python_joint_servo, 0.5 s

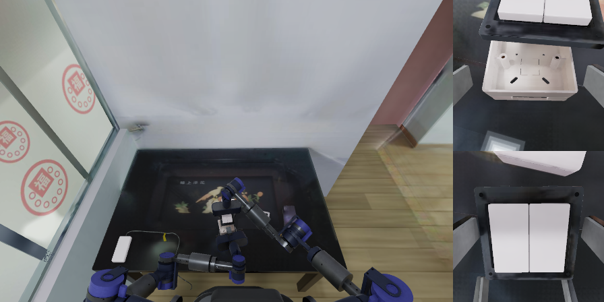R joints 159 -106 -115 -42 16 102 37, 516 60 90, 13 2 -99, 14 -99 0, 83. L joints 50 97 -10 -85 9 111 -102, 441 56 58, 72 18 -67, 24 -97 -1, 90. Camera -83 25 1316, 67 3 -74, 1 -100 -3
right.servo_j([2.777, -1.842, -2.012, -0.729, 0.284, 1.778, 0.648])
right.gripper.move(0.083)
left.servo_j([0.873, 1.691, -0.172, -1.478, 0.151, 1.933, -1.774])
left.gripper.move(0.090)

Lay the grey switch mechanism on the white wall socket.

right.servo_j([2.803, -1.840, -1.996, -0.672, 0.272, 1.756, 0.696])
right.gripper.move(0.068)
left.servo_j([0.837, 1.614, -0.091, -1.577, 0.171, 1.904, -1.768])
